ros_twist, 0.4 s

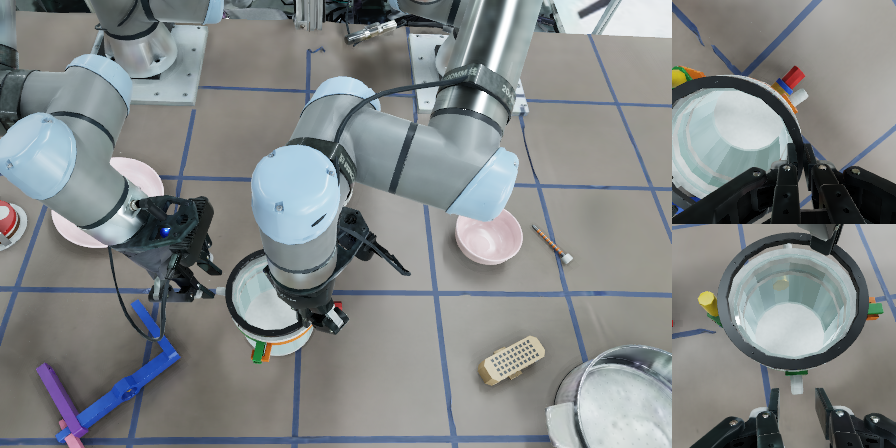R 588 -136 127, 7 41 -91, 98 -17 -1, 34. L 647 9 147, 2 2 -100, 67 74 3, 9. Camera 876 14 801, -50 5 -86, 1 100 5

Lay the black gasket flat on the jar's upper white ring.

right_twist: {linear: {x: 0.000, y: 0.000, z: 0.000}, angular: {x: 0.00, y: 0.00, z: 0.00}}
right_gripper: {position: 0.034}
left_twist: {linear: {x: -0.001, y: 0.000, z: -0.005}, angular: {x: 0.01, y: -0.01, z: 0.00}}
left_gripper: {position: 0.000}
